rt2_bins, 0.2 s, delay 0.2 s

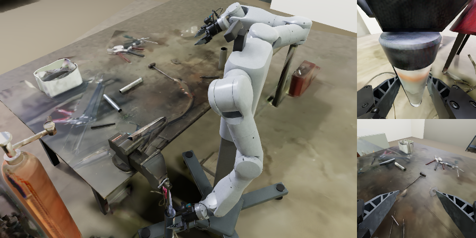R 360 -396 214, 75 31 -59, 39 -92 1, 82. L 147 393 -291, 74 48 -47, 52 -85 -5, 48. Camera -146 913 963, 30 -65 -70, -91 -42 0

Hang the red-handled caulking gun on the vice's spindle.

0 128 128 128 128 128 128 2 129 132 128 131 127 129 238
